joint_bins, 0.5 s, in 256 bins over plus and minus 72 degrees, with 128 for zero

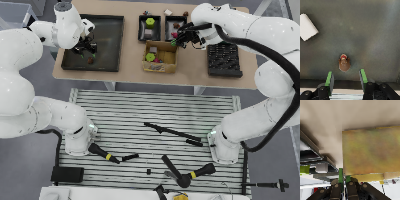R joints 15 -1 10 -136 61 140 74, 471 -95 93, 5 64 -77, -100 8 0, 4. L joints -11 -22 6 -155 4 132 -16, 380 383 65, 0 0 -100, 15 -99 0, 52. Camera -203 7 988, 34 1 -94, 5 -100 0

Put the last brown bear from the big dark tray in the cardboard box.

128 128 128 128 128 128 128 0 128 130 130 127 128 131 129 161
